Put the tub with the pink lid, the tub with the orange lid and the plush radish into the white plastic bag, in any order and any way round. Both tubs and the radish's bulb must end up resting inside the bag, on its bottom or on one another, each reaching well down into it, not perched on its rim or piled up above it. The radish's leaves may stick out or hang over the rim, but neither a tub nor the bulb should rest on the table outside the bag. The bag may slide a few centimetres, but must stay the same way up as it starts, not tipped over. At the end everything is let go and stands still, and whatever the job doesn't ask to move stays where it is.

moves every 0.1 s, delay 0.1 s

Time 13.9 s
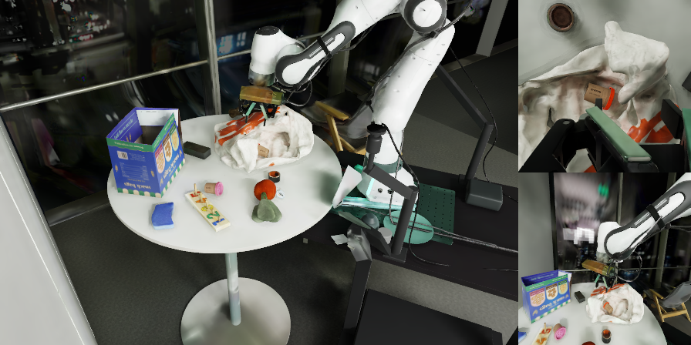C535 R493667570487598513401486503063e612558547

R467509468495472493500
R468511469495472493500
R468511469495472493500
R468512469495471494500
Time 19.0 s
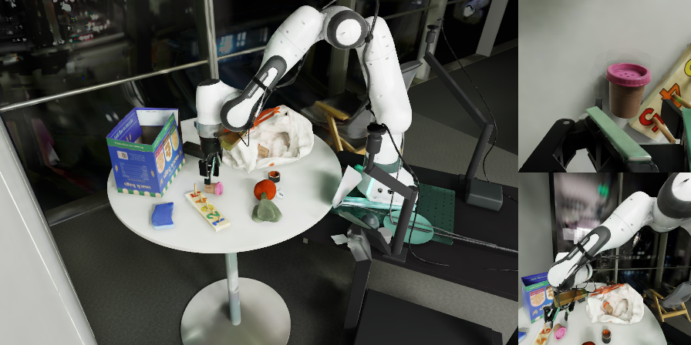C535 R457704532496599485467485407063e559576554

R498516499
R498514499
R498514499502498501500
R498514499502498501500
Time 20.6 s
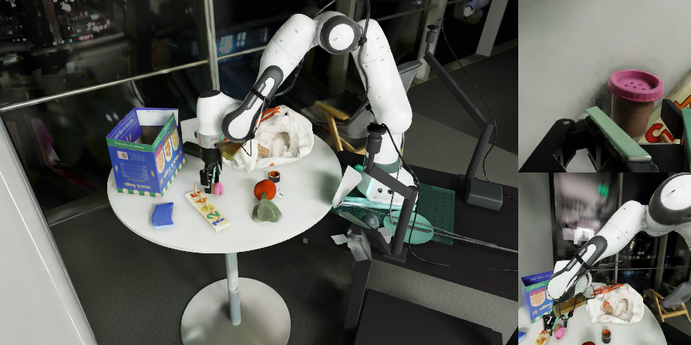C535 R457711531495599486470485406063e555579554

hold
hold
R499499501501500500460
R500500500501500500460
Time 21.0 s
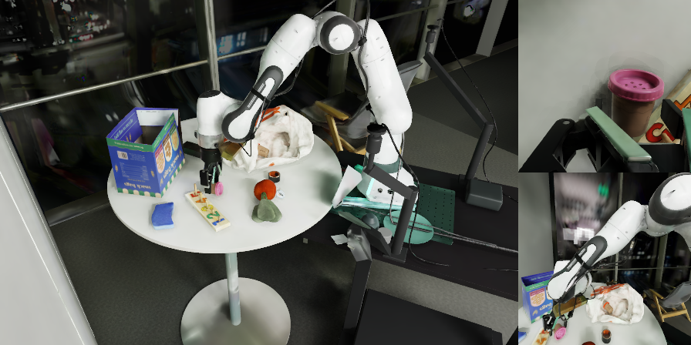C535 R456711531495599486470486406062e555579554

R500500500500500499460
R501500499500500499460
R500500500500500499460
R501500500500500499461
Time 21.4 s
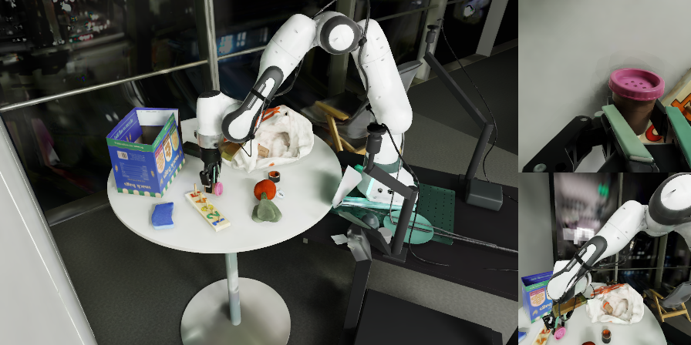C535 R456711531495599487470486406038e555579554

R501500500500500499462
R501500500500500499462
R508492501
R516485502501501499490
R519471502502503498490
R522457502504505498490
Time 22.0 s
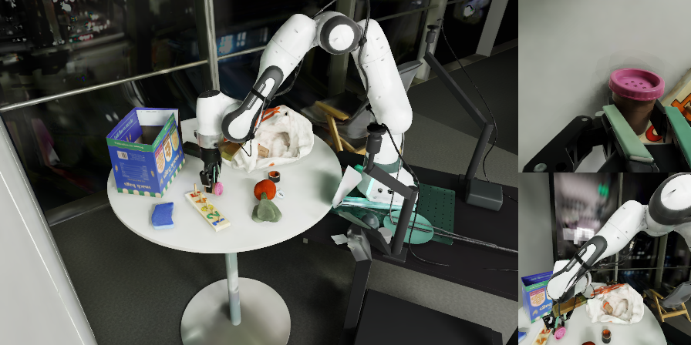C535 R457710531496599487468487406038e557578553

R523452503506506498490
R524452504506506498490
R531457508507507498490
R536461511508508498490
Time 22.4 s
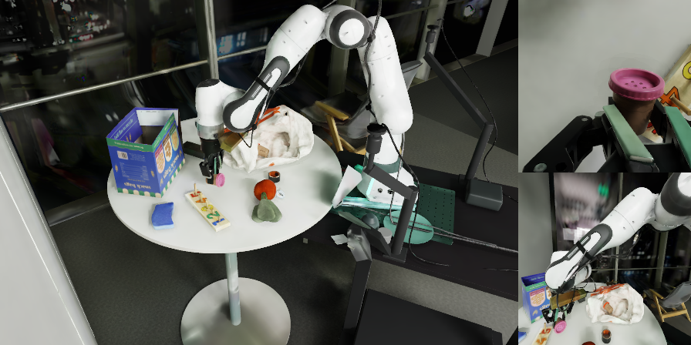C535 R459698531497600492462492408038e563573552

R545466515509509498490
R551468517510510498490
R545475514508508499490
R548477515509509499490
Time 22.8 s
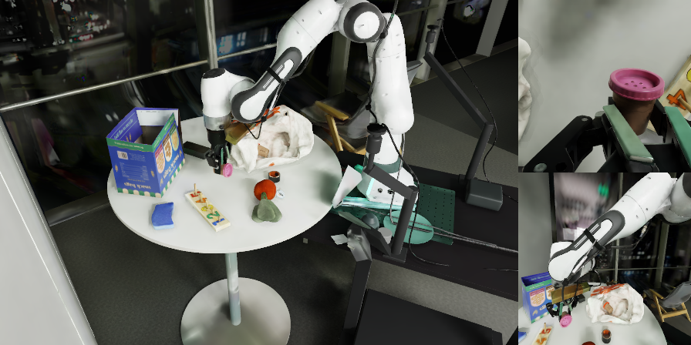C535 R468690534500600501454500411038e572568550

R550478516509510499490
R544482514508508499490
R547482516509509499490
R549481518510510500490
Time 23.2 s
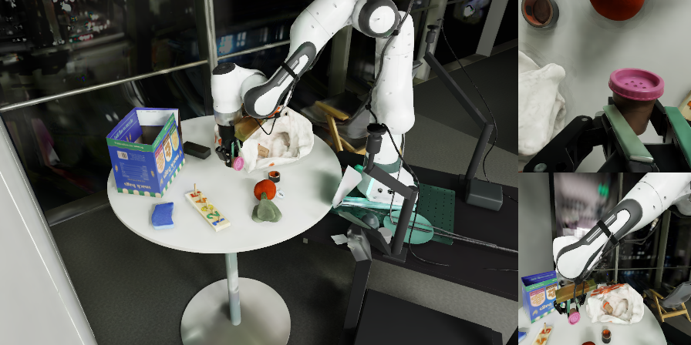C535 R478686538502600509446508416038e581564549

R543485516508508500490
R545485519509509500490
R548485523510510500490
R541487520508508500490
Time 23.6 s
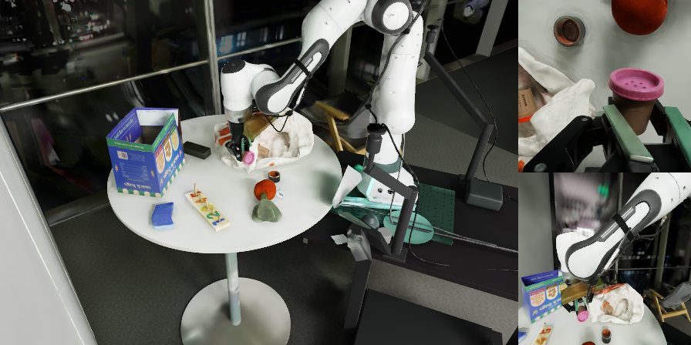C535 R486683542504599516439515423038e588561548

R543488523509509501490
R544489527510510502490
R538491524509508501490
R539492528510508502490
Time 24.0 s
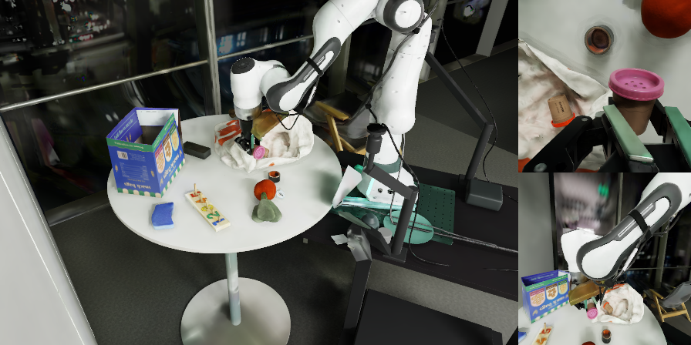C535 R497680549506596526430523432038e596559548

R540493533510509502490
R534495529509508502490
R535496533509509502490
R535497537510509502490
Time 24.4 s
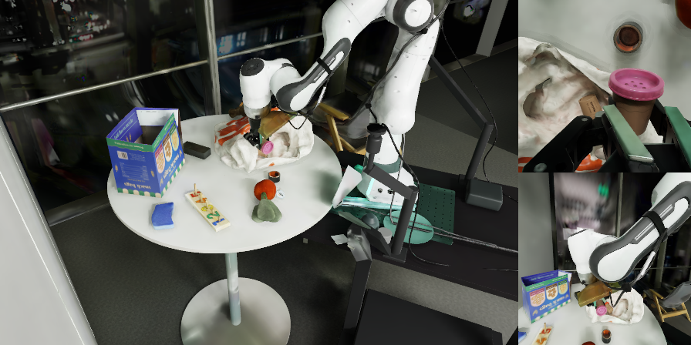C535 R503679555508594534425528440038e602559548

R530498531508507502490
R531502534509507502490
R531505537510508502490
R528505531508507502490
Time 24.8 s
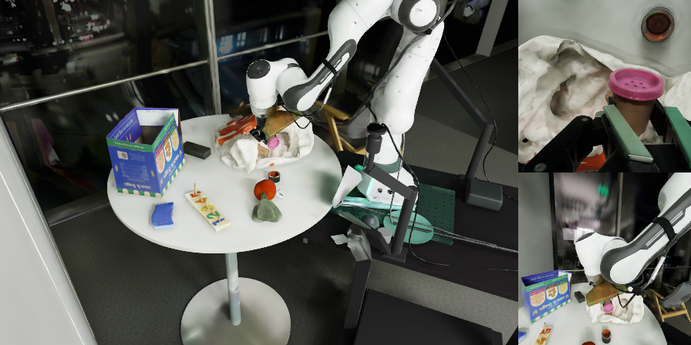C535 R509679564510591541420531450038e606558548

R528510533508507502490
R527513535509507503490
R523512529507505503490
R522518529507505503490
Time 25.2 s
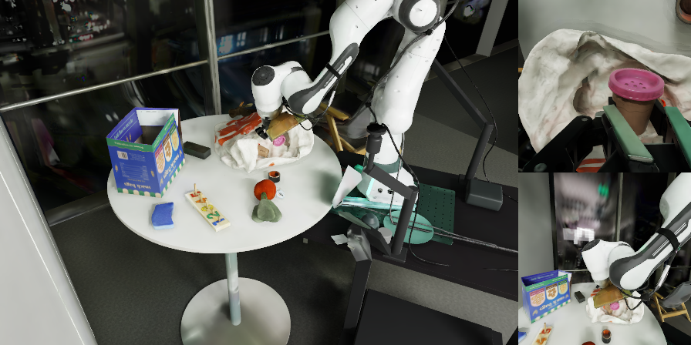C535 R515681574512586549415535460038e607558548

R520524530507505504490
R516521523505504503490
R515529524504504503490
R513533523504504503490
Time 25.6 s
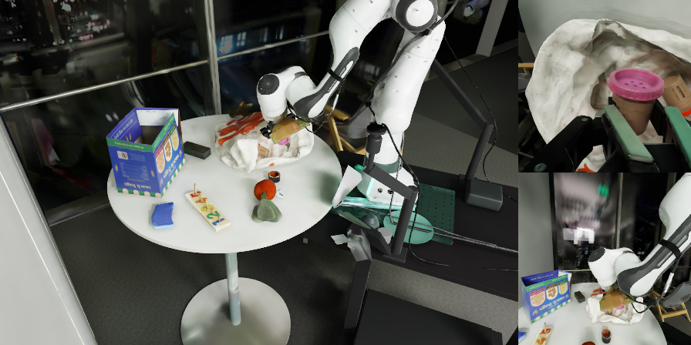C535 R520686584514582556412536470038e604558548

R510531520503503502490
R510532518501502501490
R508531515
R508529513499500501490
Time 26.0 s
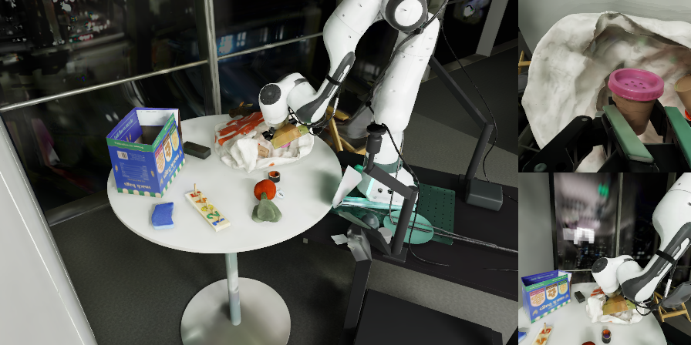C535 R522693590514579559410535475038e599559550

R508526511
R508521507
R507518505
R506516503
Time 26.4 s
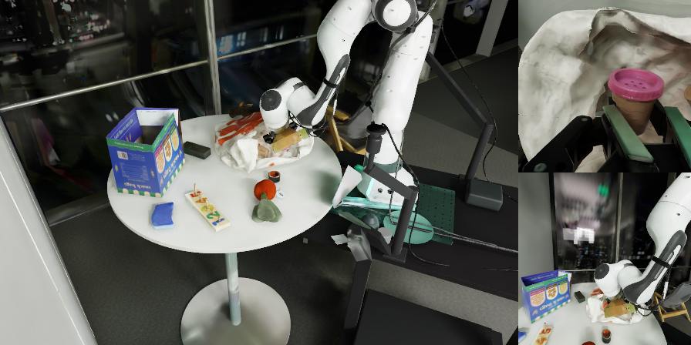C535 R523698594515579560410535476038e594560552

R506515503
R507515503
R507515503
R507515503
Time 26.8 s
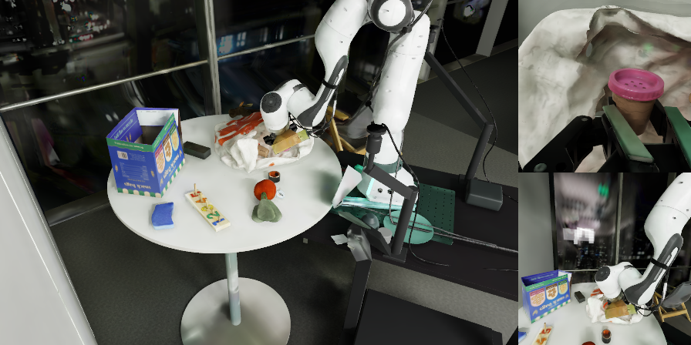C535 R523700596514578560410535476038e592560553

R506513501
R506510500
R505508498
R505507497
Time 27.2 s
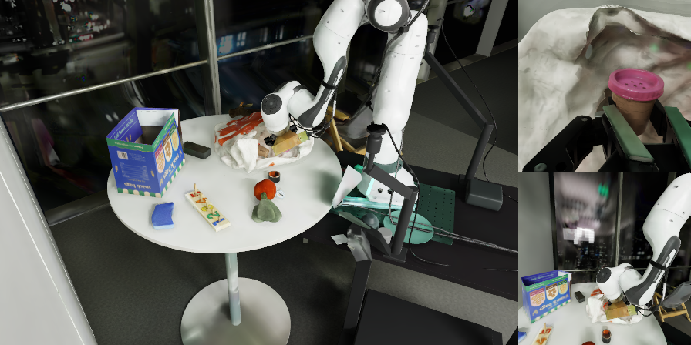C535 R524702597515578560410535476038e591560554

R504506497
R504506497
R505506498
R505504498
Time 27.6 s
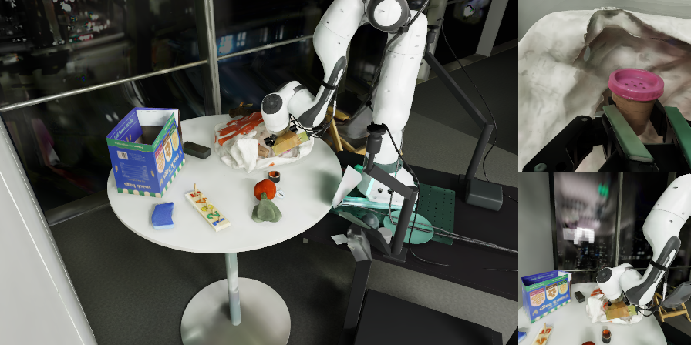C535 R524704597514580559409534475038e591560554

R504502498
R502500499
R500498499
R499497500
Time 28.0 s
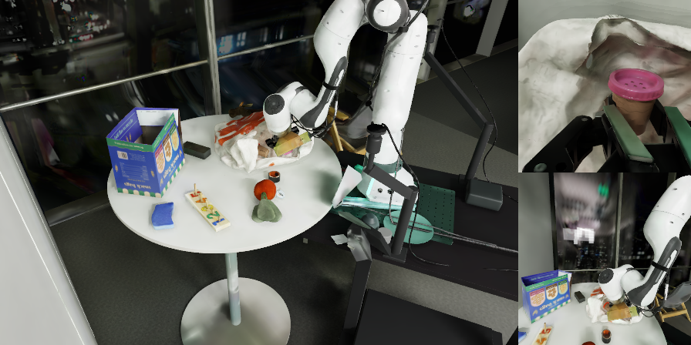C535 R525705596514580558410534474038e591560554

R499497500
R499497501
R500497501
R500497501
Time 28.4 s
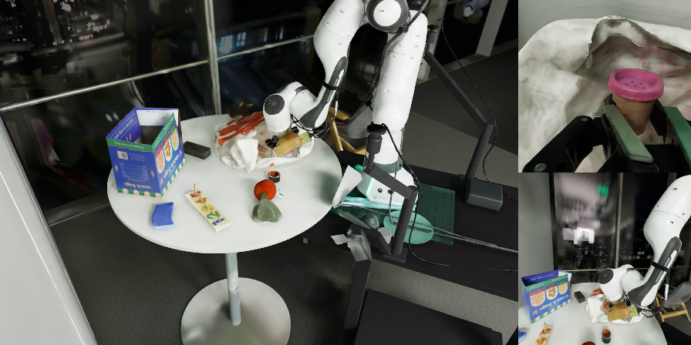C535 R525705596514580558410535474038e591560554

R499497500
R500498500
hold
hold
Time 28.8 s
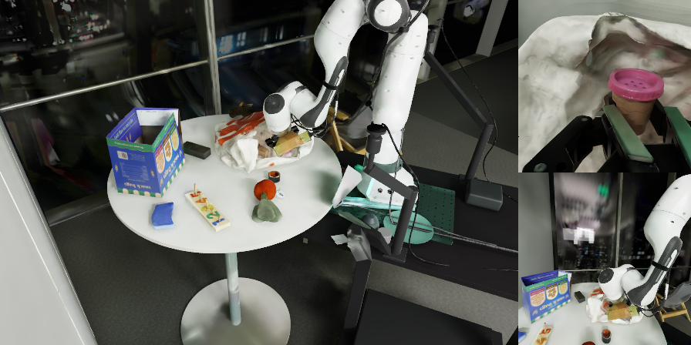C535 R525704596513580558410534474038e591560554

hold
hold
R501500500501501500518
R501501500501501500518
R501500500501501500518
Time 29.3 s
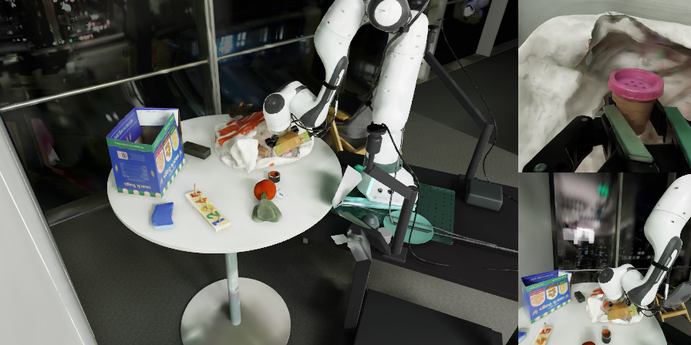C535 R524704596513580558410534474041e591560554

R501500500501501500512
hold
hold
hold
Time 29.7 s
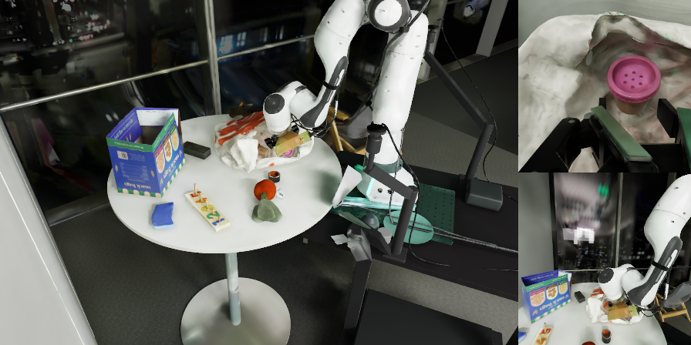C535 R525704596513580559410534474056e591560554

hold
hold
hold
hold
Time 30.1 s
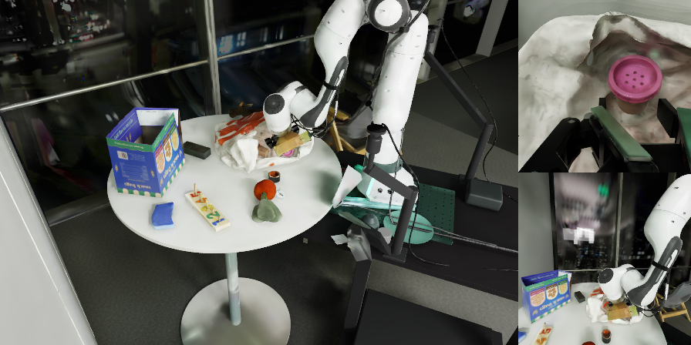C535 R525704596514580559410534475056e592560554

R498489489
R496477480
R495468468499500500500
R494463462498500501500
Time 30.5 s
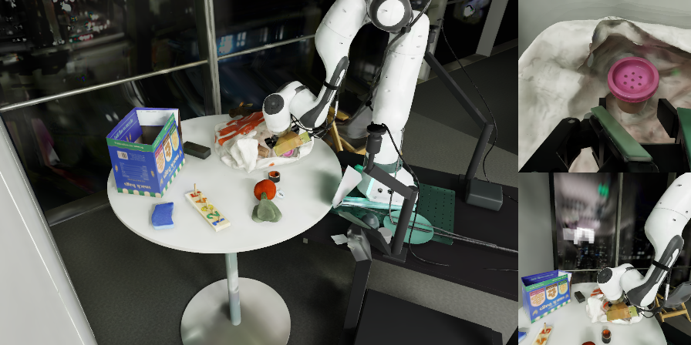C535 R524701592514579559409534476056e594560552

R496464458497500502500
R498468457496500503500
R500477468496500502500
R503482467496500502500
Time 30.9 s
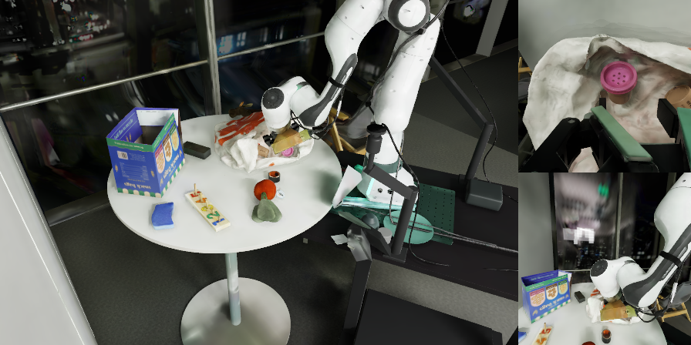C535 R522692580512581558408531476056e602559548

R505485464495501503500
R505489469496501502500
R506489464496501503500
R506489461495502504500
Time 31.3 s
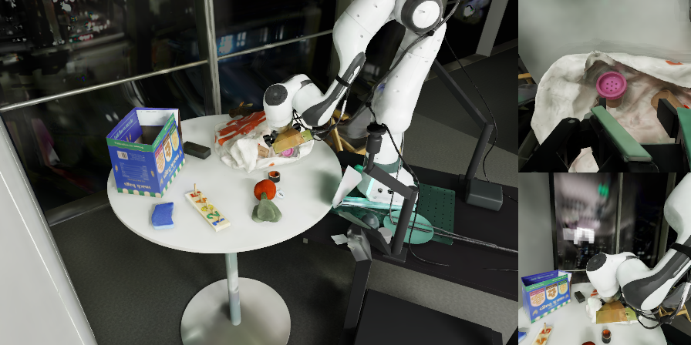C535 R522689572510582556407528476056e607558546

R505492467496503503500
R504492464495503504500
R503493460495504504500
R502494467495503504500
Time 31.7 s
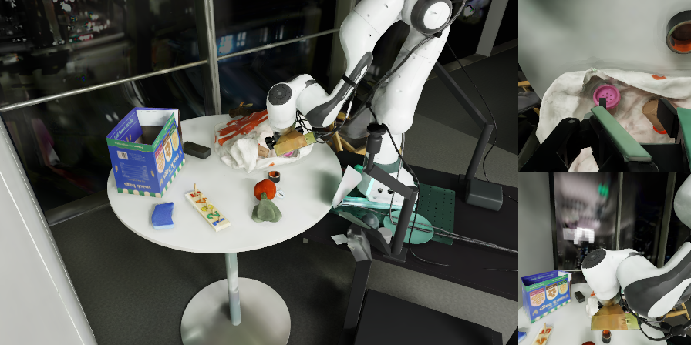C535 R523686560508585552405523478056e612558544

R499494463495503504500
R496494459495504505500
R496495465495504504500
R492496461495504504500
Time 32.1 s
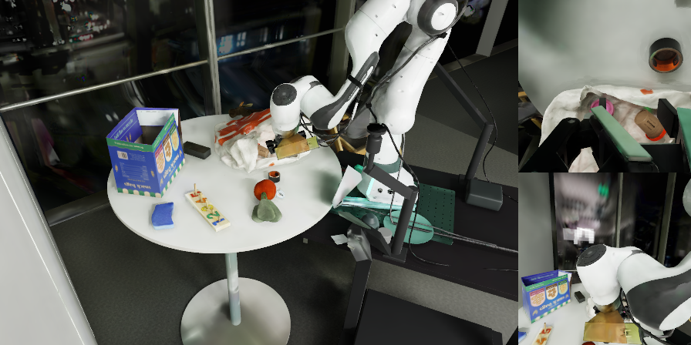C535 R523686549505587549404517479056e614558544

R489497458494504504500
R489498465495503503500
R486501460494504503500
R483505457493504503500
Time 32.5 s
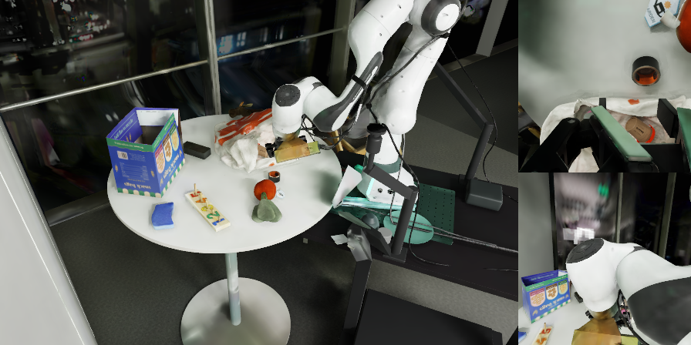C535 R522684541502588547403512481056e614559543

R484506462494504502500
R479509459493504502500
R476511455493504503500
R478510461493504502500
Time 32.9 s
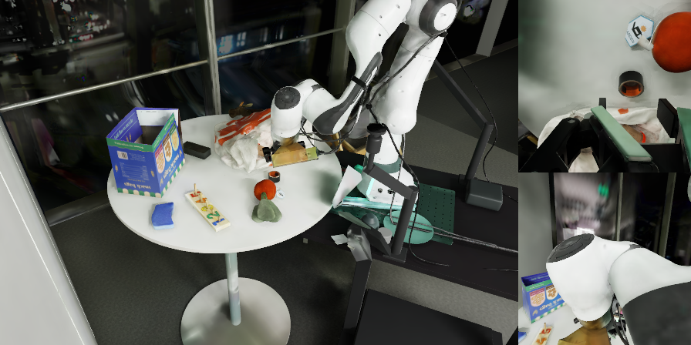C535 R519685532500590545402508483056e610559542

R475512458492504502500
R473513457492504502500
R475512462493503502500
R476512462494503502500
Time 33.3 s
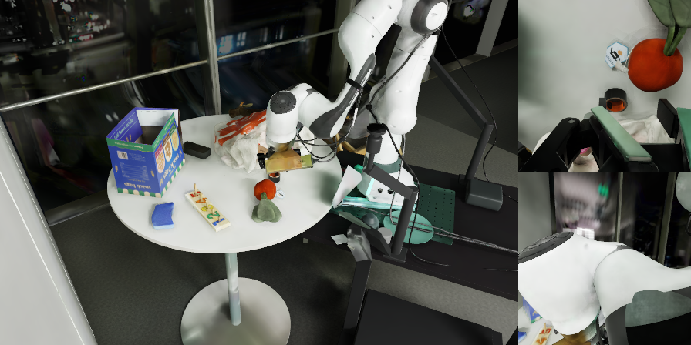C535 R513686521498591540401504486056e602559542

R477511466494502502500
R477510468495502502500
R478509472496501502500
R480508478497501501500
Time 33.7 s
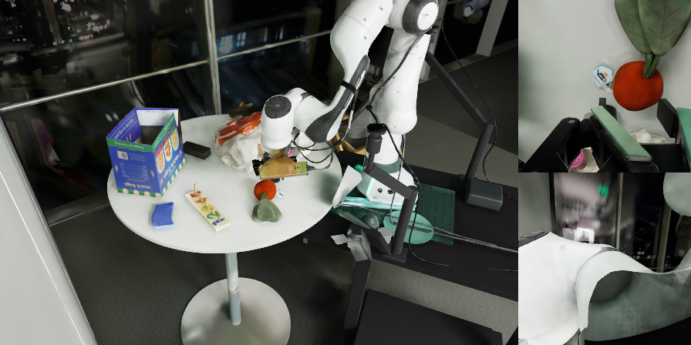C535 R510688515498593538401502488056e597560541

R482508481497500501500
R483507484
R484506485
R484506485498500501500
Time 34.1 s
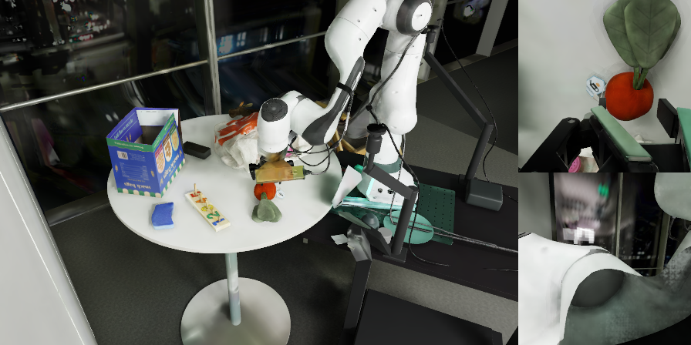C535 R508689511498593536401502489056e593561541

R485506485
R485506485498500502500
R487505488
R488504491
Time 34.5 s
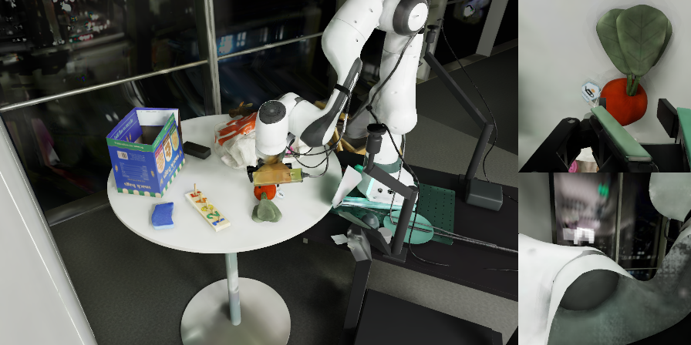C535 R506690508497593536401501489056e590561540

R489504493
R489503494
R490503494
R490504494
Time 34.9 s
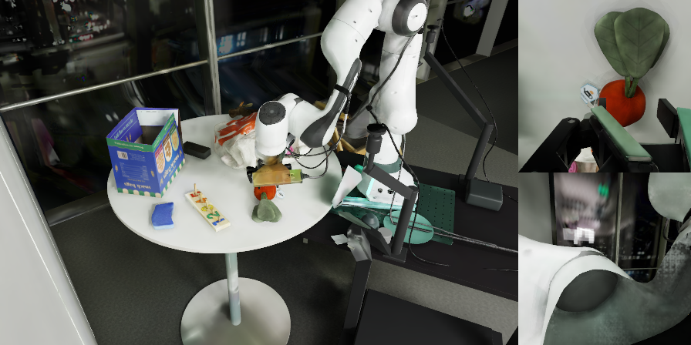C535 R506690507497593536401501489056e589561540

R491504495
R494504496
R496503498
R498501500
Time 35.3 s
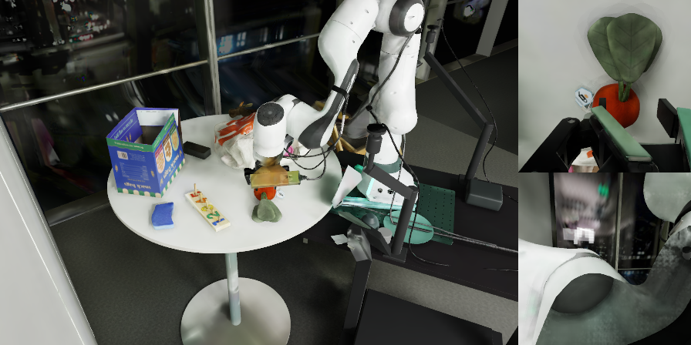C535 R504691506496594535401500489056e588562540

hold
R500498502
R500498501
R501498501
